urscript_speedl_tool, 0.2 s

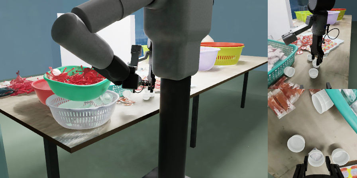R 92 340 1284, -7 100 -1, -18 0 98, 41. L 34 270 1104, 22 34 91, 97 0 -23, 57. Camera 384, 0 26 97, 100 0 0

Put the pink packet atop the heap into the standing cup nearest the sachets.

speedl(in_tool([0.007, 0.000, -0.085, -0.01, 0.02, 0.01]), a=5) # right
rq_move(105) # right
speedl(in_tool([0.000, 0.000, 0.000, 0.00, 0.00, 0.00]), a=5) # left
rq_move(46) # left
